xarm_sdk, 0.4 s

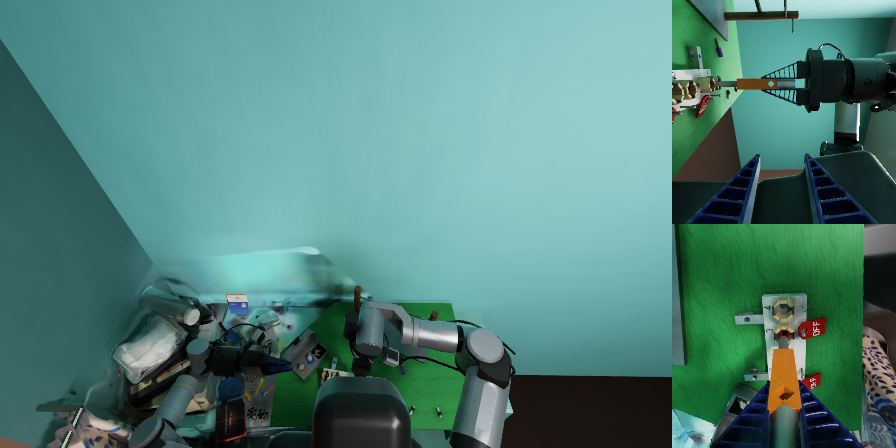R 330 -44 224, 1 1 -100, -99 15 -1, 22. L 320 172 259, 0 -100 0, 0 0 100, 40. Camera -65 0 1267, 71 3 -71, 2 -100 -2
right.set_servo_cartesian([330.3, -43.9, 223.7, -179.5, 0.6, -98.7])
right.set_gripper_position(181)
left.set_servo_cartesian([320.4, 172.4, 259.2, 90.1, 0.1, 0.2])
left.set_gripper_position(326)

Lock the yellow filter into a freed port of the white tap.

right.set_servo_cartesian([328.9, -43.4, 208.6, -179.7, 0.5, -98.7])
right.set_gripper_position(0)
left.set_servo_cartesian([320.2, 172.4, 259.0, 90.2, 0.1, 0.2])
left.set_gripper_position(333)
